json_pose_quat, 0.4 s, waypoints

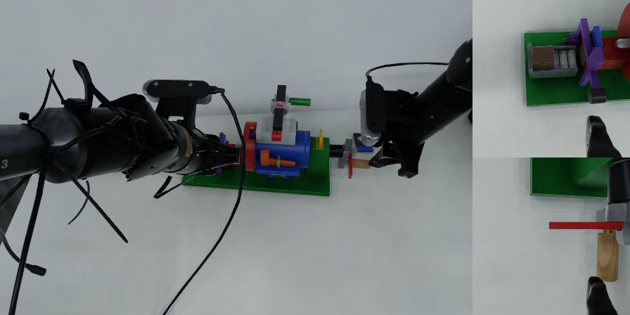R 448 -189 72, 30 31 -90, 95 -15 26, 31. L 399 93 127, 64 -15 -76, -20 -98 3, 28. Camera -12 20 547, 69 4 -72, 0 -100 -5
{"right": {"position": [0.448, -0.189, 0.072], "rotation": [0.017, -0.725, -0.652, -0.219], "gripper": 0.031}, "left": {"position": [0.399, 0.093, 0.127], "rotation": [0.047, 0.933, -0.088, 0.346], "gripper": 0.028}}

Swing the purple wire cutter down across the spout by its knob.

{"right": {"position": [0.437, -0.213, 0.105], "rotation": [0.019, -0.728, -0.651, -0.215]}, "left": {"rotation": [0.047, 0.933, -0.085, 0.345], "gripper": 0.029}}
